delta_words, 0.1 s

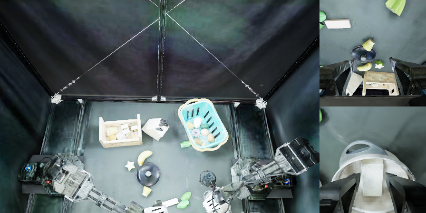R 288 1200 85, 1 100 -8, 87 3 50, 43. L -34 1067 68, -11 93 35, -96 -1 -27, 67. Camera 1225, 2 90 45, 100 -2 0

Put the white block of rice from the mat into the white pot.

R down 9 away 8 tipaway 1 cw 1 tipright 1 close 1 L right 0 open 1
